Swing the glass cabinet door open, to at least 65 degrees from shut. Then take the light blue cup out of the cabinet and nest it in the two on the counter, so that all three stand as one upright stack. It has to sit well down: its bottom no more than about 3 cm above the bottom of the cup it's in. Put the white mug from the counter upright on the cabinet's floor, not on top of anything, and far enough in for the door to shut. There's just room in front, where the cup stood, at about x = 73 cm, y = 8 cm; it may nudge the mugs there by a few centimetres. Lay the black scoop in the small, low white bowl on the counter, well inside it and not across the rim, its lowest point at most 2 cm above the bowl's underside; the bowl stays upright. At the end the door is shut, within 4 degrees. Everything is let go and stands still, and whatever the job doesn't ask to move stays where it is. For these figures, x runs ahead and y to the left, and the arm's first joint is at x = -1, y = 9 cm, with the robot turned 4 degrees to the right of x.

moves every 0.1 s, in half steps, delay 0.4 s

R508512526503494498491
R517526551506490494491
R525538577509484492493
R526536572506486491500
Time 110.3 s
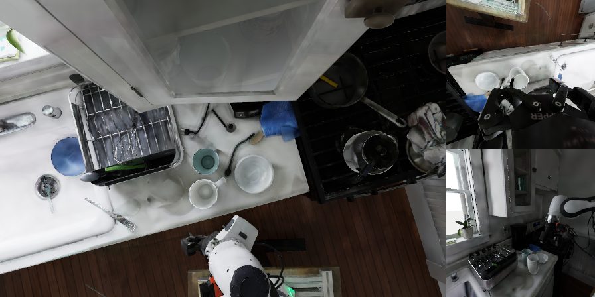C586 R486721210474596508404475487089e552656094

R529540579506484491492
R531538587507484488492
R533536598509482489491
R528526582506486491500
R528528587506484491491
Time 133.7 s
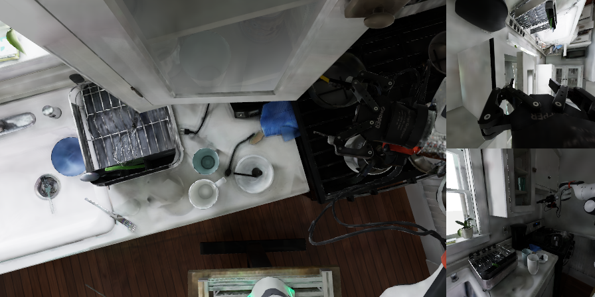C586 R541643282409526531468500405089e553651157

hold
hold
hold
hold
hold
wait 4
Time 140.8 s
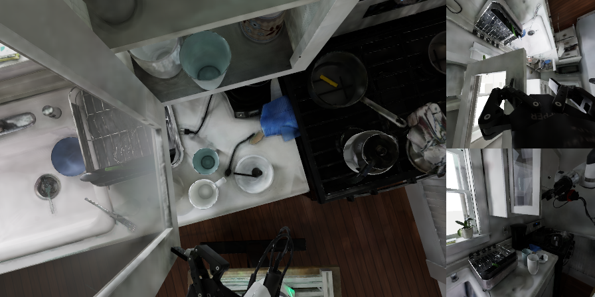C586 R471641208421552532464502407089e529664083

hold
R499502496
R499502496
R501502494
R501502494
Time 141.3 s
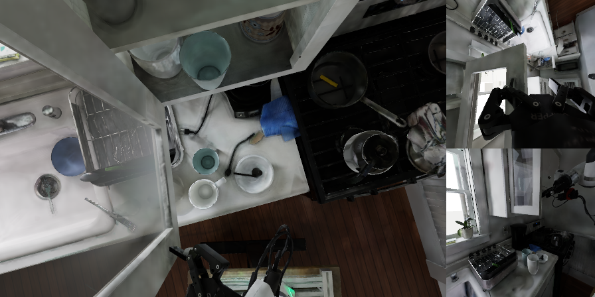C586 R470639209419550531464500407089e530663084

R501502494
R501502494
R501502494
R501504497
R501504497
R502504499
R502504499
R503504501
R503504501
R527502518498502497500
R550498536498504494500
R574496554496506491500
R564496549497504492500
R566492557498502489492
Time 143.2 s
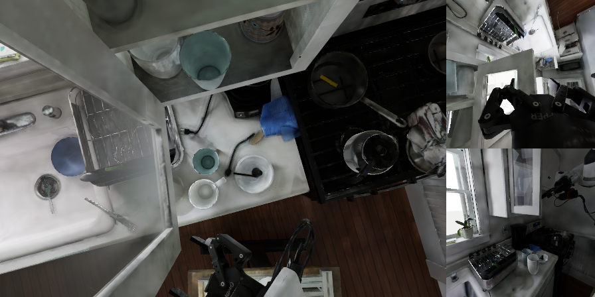C586 R481638214421552532461498408084e532660088

R568486577498506487500
R555488565499504488500
R549486573498508489489
R544486581498510489489
R547484593496514491490
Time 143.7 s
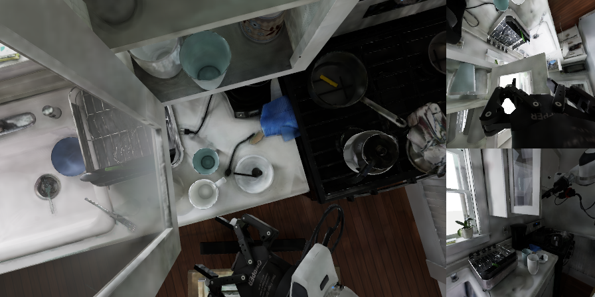C586 R492637224424556534458498410082e533655096

R536484579497512492500
R528482589497516495491
R520478599497520495491
R518476610497524495493
R511480593498520494500
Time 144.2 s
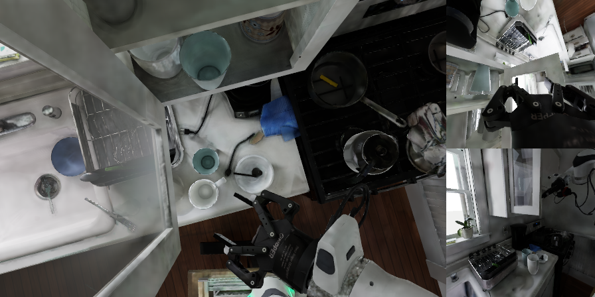C586 R500636235428559537452497412070e534651105

R505480598499520496492
R503478603498524497492
R500476613499526498491
R500480594499522498500
R499480597499522498492
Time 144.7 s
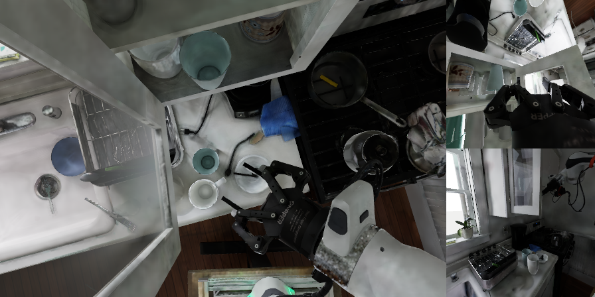C586 R504634249432560542444494417062e536648115

R501478603499524498492
R500474613499526498492
R498476595499520498500
R497476598499520498492
R499474604500522500492
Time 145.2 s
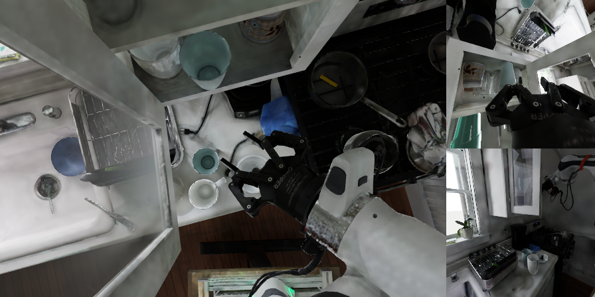C586 R504632263437560549434492426050e536647125

R498472609500524500493
R495474594500520500500
R494474588501518502492
R495474580501516502492
R495474573503514501492
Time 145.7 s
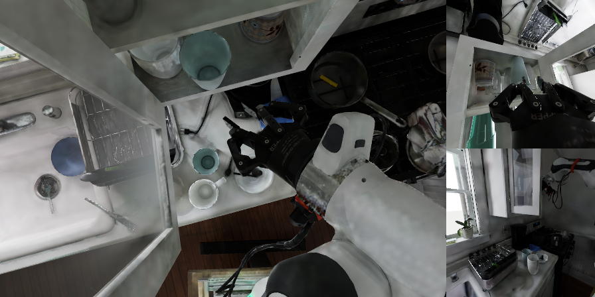C586 R505630277444561556424490436037e537646135

R493476565503512501500
R491476559503510501500
R490478550504508499500
R489480545506508501500
R487482542506506501500
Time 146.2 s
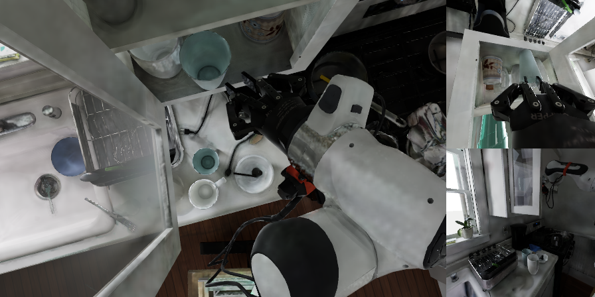C586 R505628289450562560418488444029e539647146

R486482540504506499500
R486482540504506499500
R483484535
R483486528
R482486524
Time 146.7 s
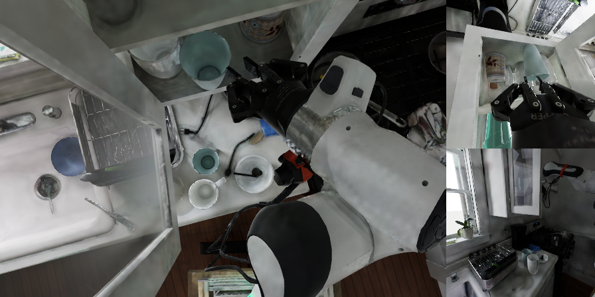C586 R506627295452562562415487448029e540648151

R483486521
R483486518
R483488518
R485492517
R489494512
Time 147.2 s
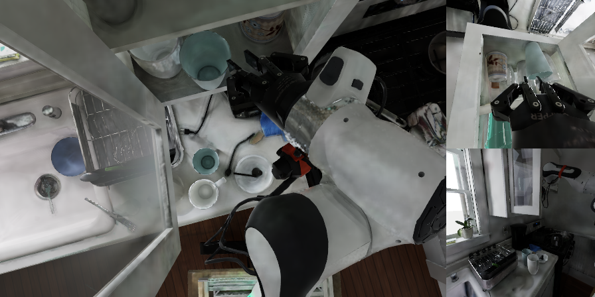C586 R506626297453563563414486450029e540649154

R496498508
hold
hold
hold
R502500496
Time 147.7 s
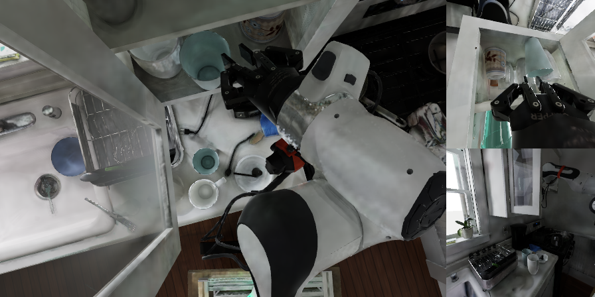C586 R504625299454561564414488450029e540650156

R502500496
R502502496
R502502496
R502502496
R502502496
R502502496
R494514516
R488524529
R483530540
R482528541
R479526538
R480520532
R483514528
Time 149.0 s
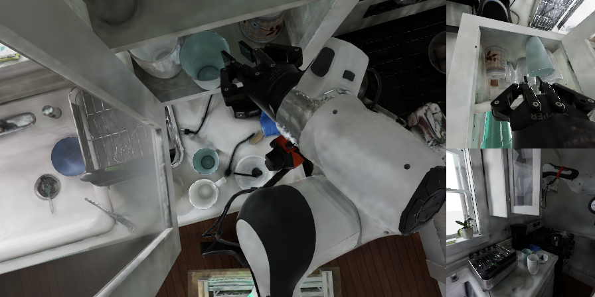C586 R503626301454562564414488450029e540650158

R487508520
R488506518
R488506518
R486508519
R484512520
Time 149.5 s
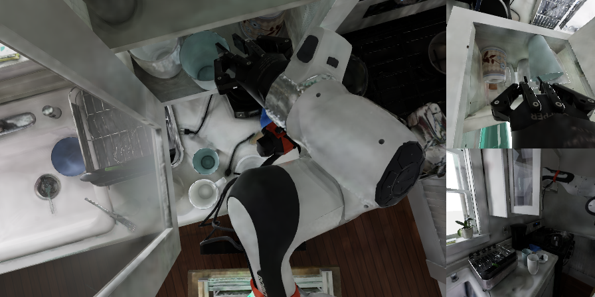C586 R501631306454562564414488450029e540651161

R484510520
R487508516
R491504511
R492502510
R494500509
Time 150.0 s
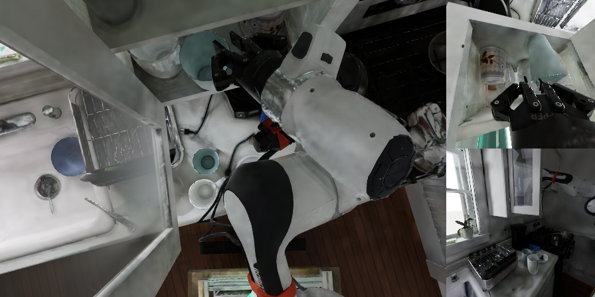C586 R500632308454562564414488450029e540652162

R494500509
R494500506
R496500505
R498498504
hold
R500498500500500500472
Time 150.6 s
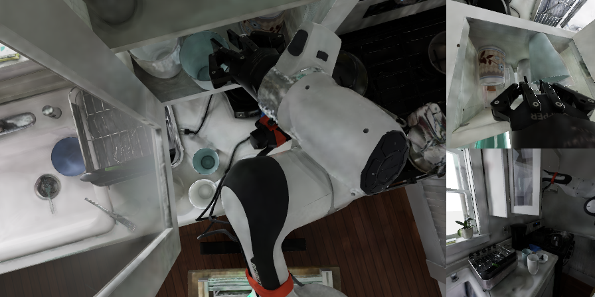C586 R499633309454562564414488450029e540652163

R500498500500500500472
R500500500500500500474
R499500498500500500483
R499502498500500500493
R499502498500500500494
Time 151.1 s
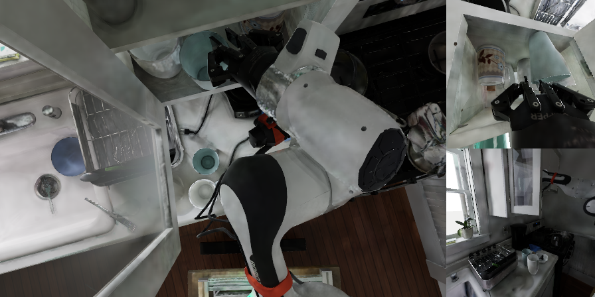C586 R499633310454561564414488450022e540652164

R499502498500500500495
R499502498500500500495
hold
hold
hold
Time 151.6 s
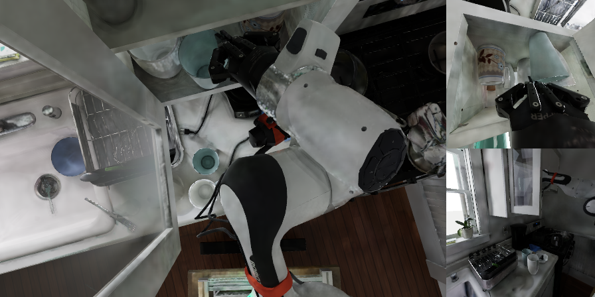C586 R499633310454561564414488450006e540652163

hold
R508490473
R518480447
R525482419
R533488394498498501495
R540500380
R536510399
R530540408496492498495
R521568416496486498495
R519588420496482498495
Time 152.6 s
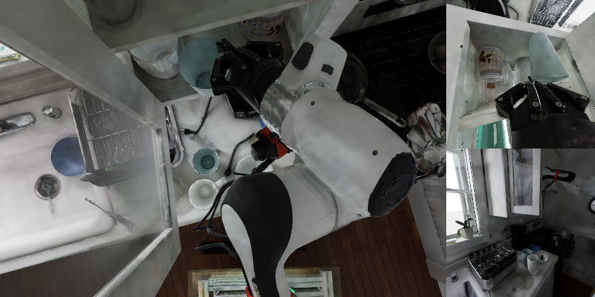C586 R500629303453560565414487450006e540650157

R515600432499480498495
R510602443500478500495
R504602452500478500495
R505576463503484501495
R501572468504484502495
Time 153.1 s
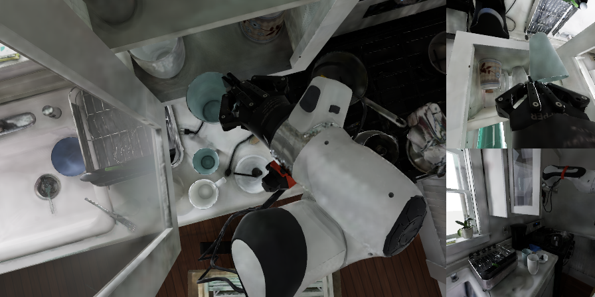C586 R501636291450561561417487445006e538647142

R498574468505482504495
R497582466505478504495
R502564470505484504495
R501566473505484504495
R499568469507482503495
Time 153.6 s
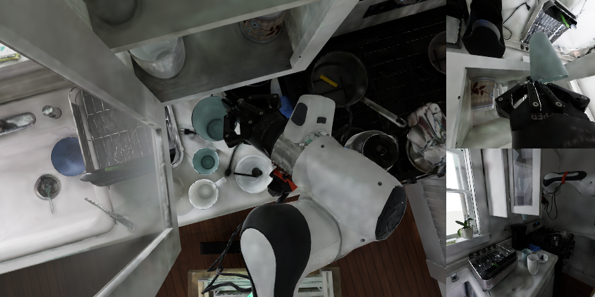C586 R501653285444563554424487436006e537646136

R496578469507480503495
R500558474505484504495
R500562474505484504495
R497564473506484506495
R496576472506480506495
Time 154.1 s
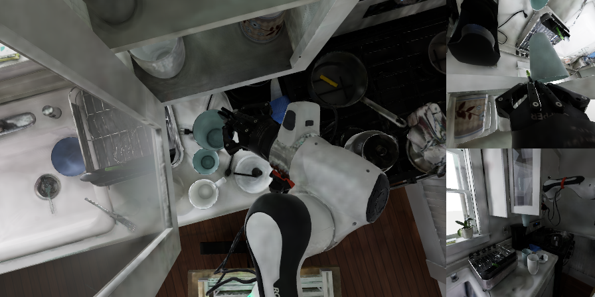C586 R498668282438564547432487428006e538646134

R499558477506486506495
R496562479505488504495
R491564479506488506495
R486576478506488506495
R492558484506490506495
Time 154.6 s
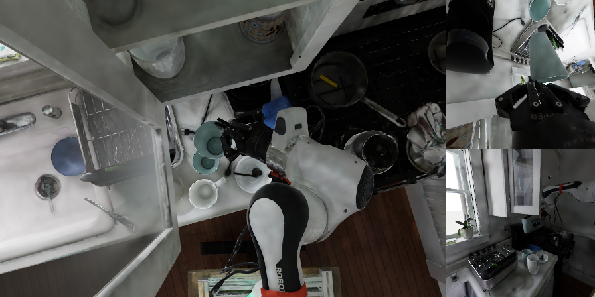C586 R496683279434564540440487421006e538646134

R490562485505494504495
R487564484506496506495
R483570482506498506495
R486558483504498507495
R488552486503500505495
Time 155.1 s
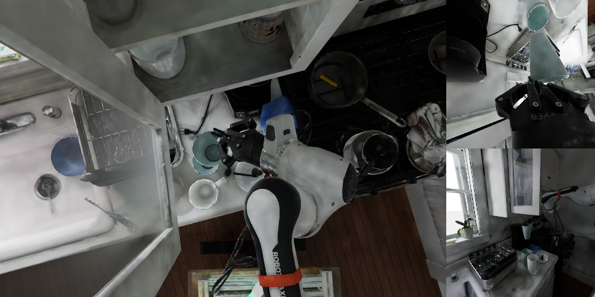C586 R493697276431564535446487417006e538646134

R491542489505500504495
R492536491505500504495
R492532491505500504495
R493526493505502504495
R495520496505502504495
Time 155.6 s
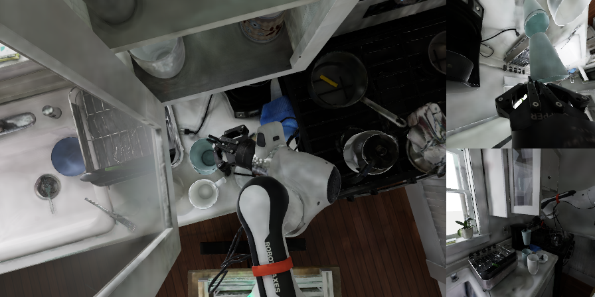C586 R490709273430563533448487416006e538646134

R498516497505502504495
R498514497505500504495
R499514498505500504495
R499516498505502504495
R500510500505502504495
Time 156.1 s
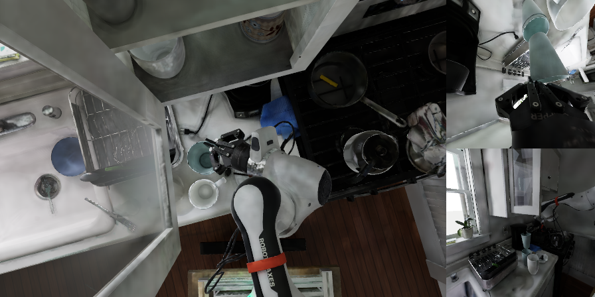C586 R488715271430563533448487416006e538646135

R500506500505502504495
R503500501505502504495
R504496502505502504495
R504496502505500504495
R504496502505500504495
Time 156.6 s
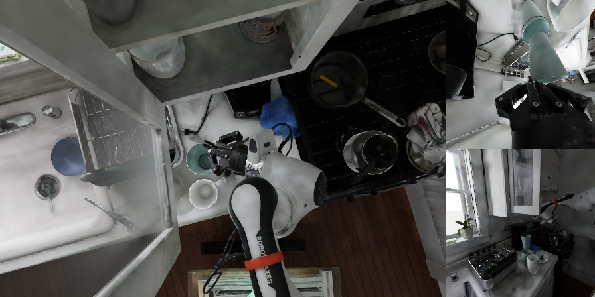C586 R487718270430563533448487416006e538646135

R506498501
R507498500
R506498498
R506498498
R506496498
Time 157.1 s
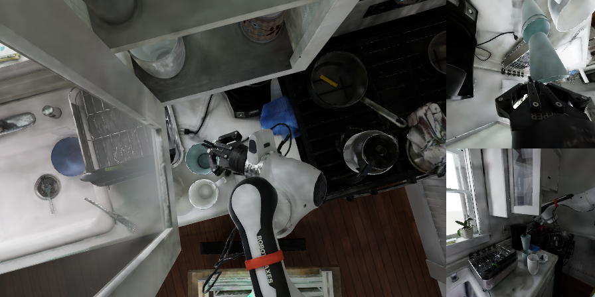C586 R486718271429562534448487415006e538646135

R503496498
R503498498
R501498497
R501498497
R499498496
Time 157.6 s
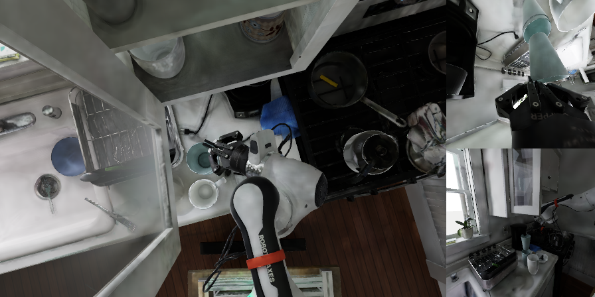C586 R487718271429562535448488415006e538646135

R499498496
hold
hold
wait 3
R497530499
R496560498
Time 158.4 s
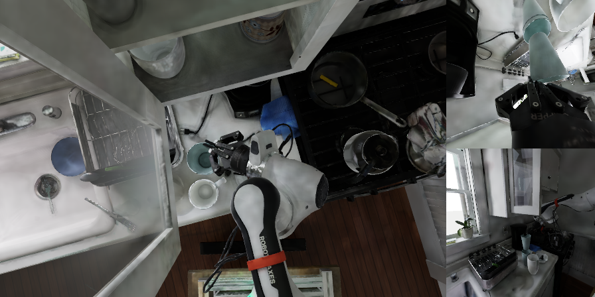C586 R487718271429562535448488415006e538646134

R493576497
R495594503
R495602511
R493586514
R491584515
R491576515
R491570515
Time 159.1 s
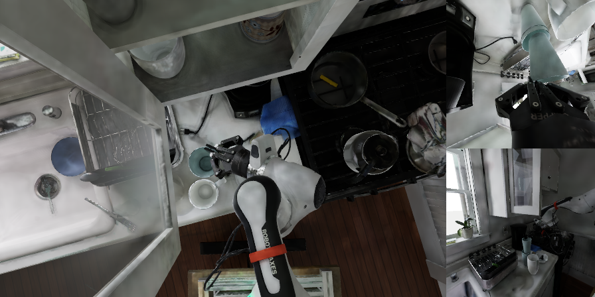C586 R487727268428561534449486415006e538646136

R492564513
R492556513
R492548513
R492536513
R493532512
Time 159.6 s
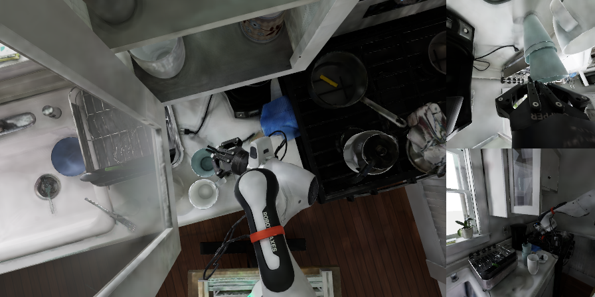C586 R487741269428560534449486415006e538647143

R493530512
R493532512
R492534510
R492536510
R492532510
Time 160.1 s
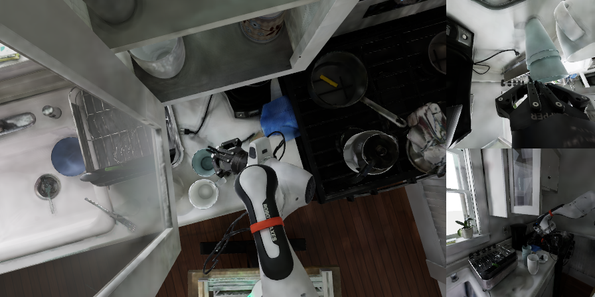C586 R487746269428560533449486415006e538647146

R492526510
R492520510
R493516512
R493514512
R494512509
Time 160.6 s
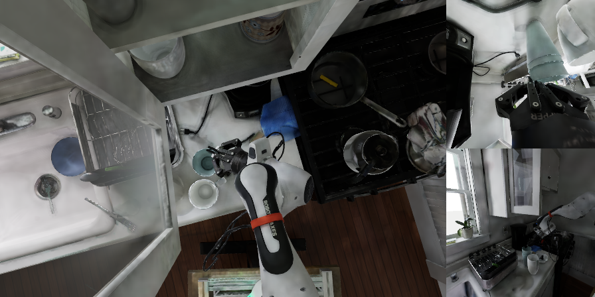C586 R487749269428560534449486415006e538648148

R494508509
R498508508
R498508508
R500508507
R501508504
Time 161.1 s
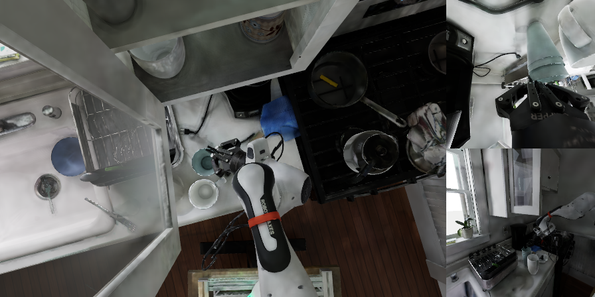C586 R487751269429561534448487415006e538648149

R501506502
R502506499
R502506499
R503506498
R502506496
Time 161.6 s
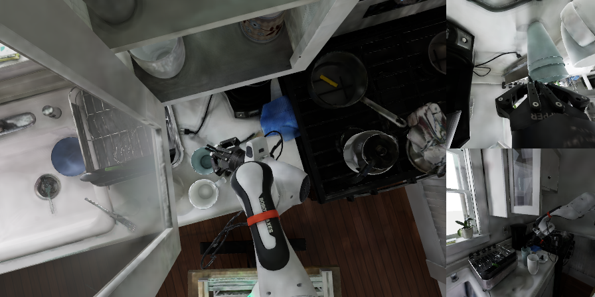C586 R486751270429561535448488415006e538648150

R502506496
R502506496
R502506496
R502506496
R502506496500500500517
R502506496500500500517
R502506496500500500516
R498496497498500501507
R498484497
R497476499
R497476499
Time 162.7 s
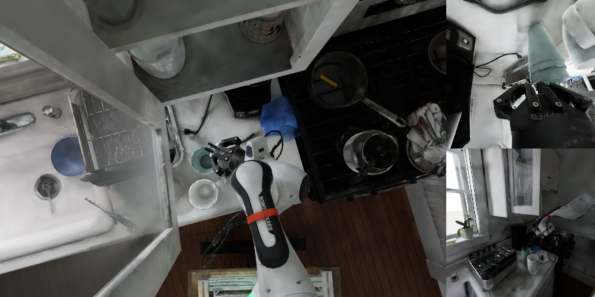C586 R487753271429562535448488415019e538648151

R497478499
R498484497
R498490497
R499498496
R521472481
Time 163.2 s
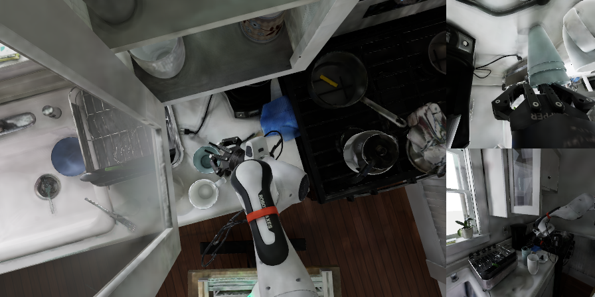C586 R487753271430562534448488415023e538648151

R544444469
R551438440503494501500
R552444415508490502500
R541462396510486501500
R528482383513482501500
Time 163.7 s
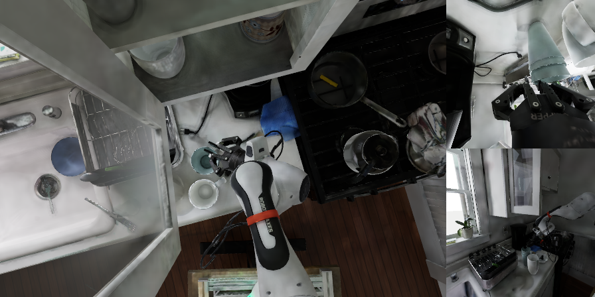C586 R487750271429561535448488416023e538648148

R519496380516478499500
R513504379517478501500
R510504402514482500500
R502506405514482503500
R495508405513482506500
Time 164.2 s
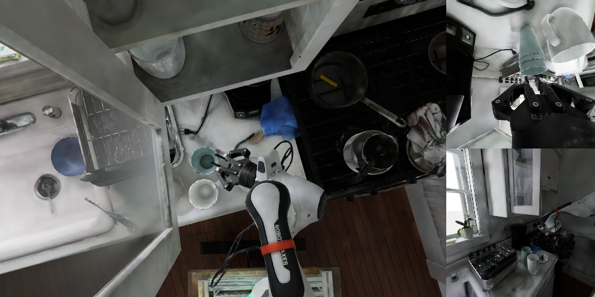C586 R492741259426558534452491413023e539646134

R490512401514480507500
R491510415512484507500
R488510424510484508505
R486508435508486509505
R485508445508488509505
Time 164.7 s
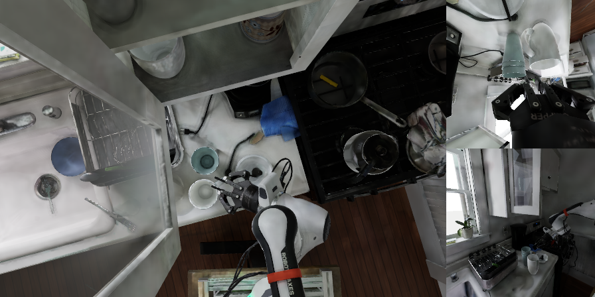C586 R492742241422556529462496407023e540647120

R486508454507490507500
R489506462507492507500
R491504468507492507500
R491502472507494507500
R493502476504494507500
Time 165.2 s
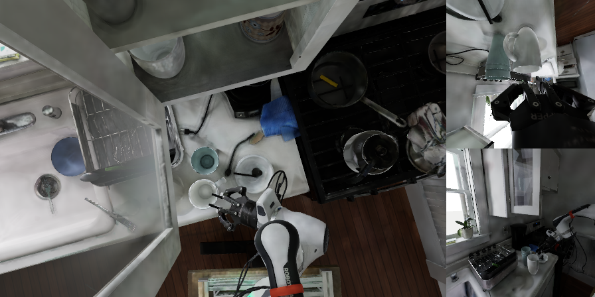C586 R489745229419553524471498404028e541649112

R495500477504494507500
R495500477504494507500
R495500482506494506500
R497500485506496506500
R499498491505498504500
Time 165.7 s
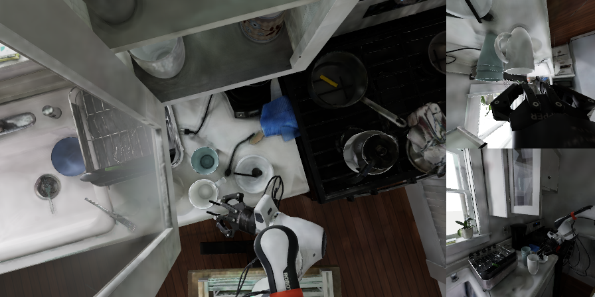C586 R487746224417552521474498403028e542649109

R498496494505498504500
R499496496505498504500
R499496496505498504500
R501498497
hold
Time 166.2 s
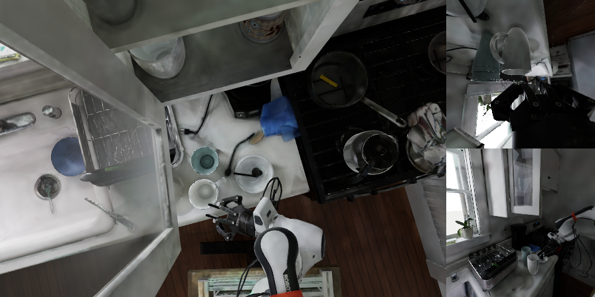C586 R487747222416551520476498403028e542650108

hold
hold
hold
hold
R483514504
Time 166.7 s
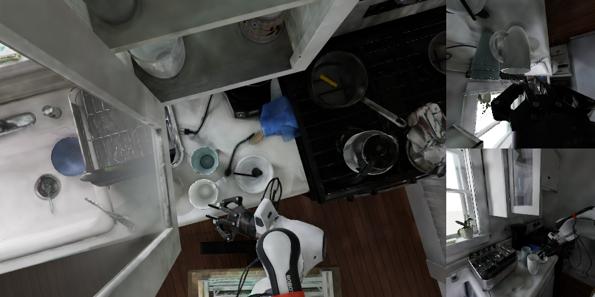C586 R487746221415549521476500403028e542650108

R470526505
R462536508
R464546512
R471546514498500494500
R477542515498500494500
R481536518498502494500
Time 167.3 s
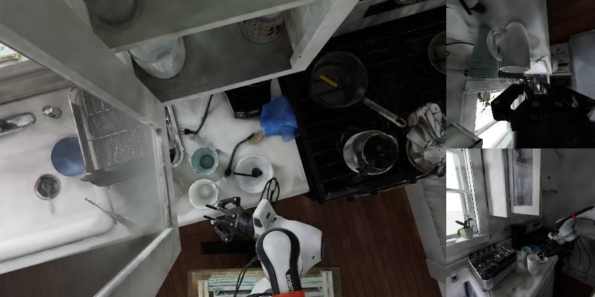C586 R484746221414547521477500403028e543650109

R483532521498502494500
R483528521497502492500
R483528521499500491500
R481526522499500491500
R485524522500500493500
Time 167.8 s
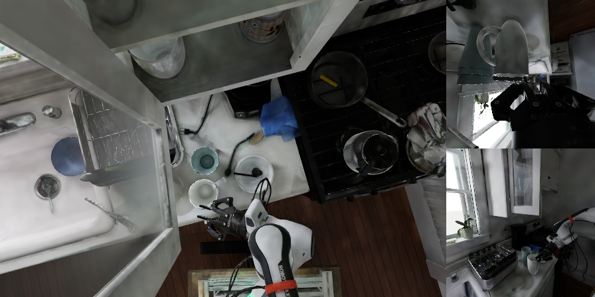C586 R479751221413546521477500403028e543648114

R490520521498500494500
R494518521498502494500
R496516519498502494500
R496514519500502493500
R497514517500500493500
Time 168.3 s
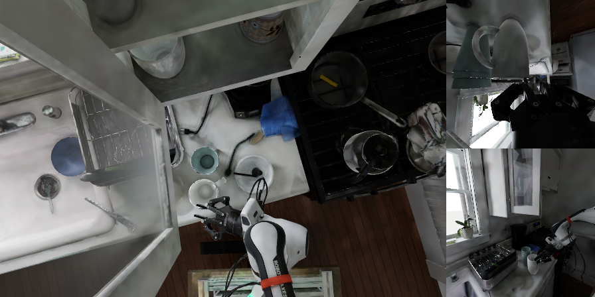C586 R477753221414546520477500403028e542648117

R496512515
R497510509
R500506507
R502504503
R503500501
